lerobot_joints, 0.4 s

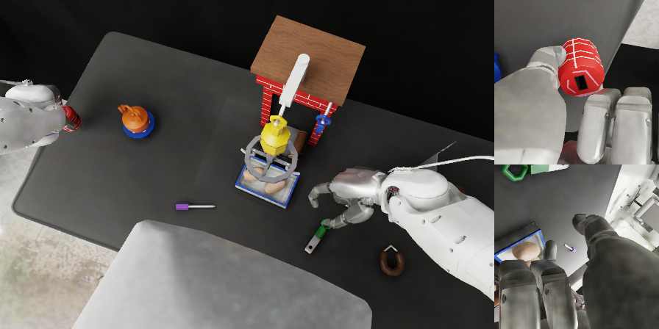R joints 93 -42 -34 75 -88 2 35, 384 -134 98, -47 27 -84, -75 -62 22, 36, tips -48 -75 197, -46 -118 196, -22 -77 96, -3 -81 91, 17 -87 82. L joints 102 -54 -58 67 -53 -7 -32, 439 546 80, -14 10 -99, 59 81 0, 50, tips -47 74 197, -47 135 197, -17 82 97, 2 84 90, 22 86 82. Camera 197 -12 875, 30 9 -95, 28 -96 0
{"right_j1.pos": 93.2, "right_j2.pos": -42.2, "right_j3.pos": -34.3, "right_j4.pos": 74.8, "right_j5.pos": -87.7, "right_j6.pos": 1.8, "right_j7.pos": 34.7, "right_grip.pos": 38, "right_thumb_x.pos": -48.4, "right_thumb_y.pos": -75.5, "right_thumb_z.pos": 196.9, "right_index_x.pos": -45.7, "right_index_y.pos": -117.5, "right_index_z.pos": 196.2, "right_middle_x.pos": -22.4, "right_middle_y.pos": -77.5, "right_middle_z.pos": 96.0, "right_ring_x.pos": -3.2, "right_ring_y.pos": -81.5, "right_ring_z.pos": 91.0, "right_little_x.pos": 16.6, "right_little_y.pos": -86.7, "right_little_z.pos": 82.2, "left_j1.pos": 102.4, "left_j2.pos": -54.4, "left_j3.pos": -57.9, "left_j4.pos": 67.2, "left_j5.pos": -52.9, "left_j6.pos": -6.9, "left_j7.pos": -32.1, "left_grip.pos": 52, "left_thumb_x.pos": -46.8, "left_thumb_y.pos": 74.1, "left_thumb_z.pos": 197.0, "left_index_x.pos": -46.9, "left_index_y.pos": 135.3, "left_index_z.pos": 197.2, "left_middle_x.pos": -16.6, "left_middle_y.pos": 81.8, "left_middle_z.pos": 97.2, "left_ring_x.pos": 1.8, "left_ring_y.pos": 83.6, "left_ring_z.pos": 90.2, "left_little_x.pos": 22.1, "left_little_y.pos": 85.8, "left_little_z.pos": 82.1}

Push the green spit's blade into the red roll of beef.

{"right_j1.pos": 96.0, "right_j2.pos": -42.8, "right_j3.pos": -40.7, "right_j4.pos": 81.2, "right_j5.pos": -113.2, "right_j6.pos": -16.1, "right_j7.pos": 31.4, "right_grip.pos": 40, "right_thumb_x.pos": -48.3, "right_thumb_y.pos": -75.6, "right_thumb_z.pos": 196.9, "right_index_x.pos": -45.6, "right_index_y.pos": -117.4, "right_index_z.pos": 196.2, "right_middle_x.pos": -22.4, "right_middle_y.pos": -77.6, "right_middle_z.pos": 95.9, "right_ring_x.pos": -3.2, "right_ring_y.pos": -81.5, "right_ring_z.pos": 91.0, "right_little_x.pos": 16.5, "right_little_y.pos": -86.8, "right_little_z.pos": 82.1, "left_j1.pos": 102.4, "left_j2.pos": -54.4, "left_j3.pos": -57.9, "left_j4.pos": 67.2, "left_j5.pos": -52.9, "left_j6.pos": -6.9, "left_j7.pos": -32.1, "left_grip.pos": 5, "left_thumb_x.pos": -46.8, "left_thumb_y.pos": 74.1, "left_thumb_z.pos": 197.0, "left_index_x.pos": -46.9, "left_index_y.pos": 135.4, "left_index_z.pos": 197.2, "left_middle_x.pos": -16.6, "left_middle_y.pos": 81.8, "left_middle_z.pos": 97.2, "left_ring_x.pos": 1.8, "left_ring_y.pos": 83.6, "left_ring_z.pos": 90.2, "left_little_x.pos": 22.1, "left_little_y.pos": 85.8, "left_little_z.pos": 82.1}
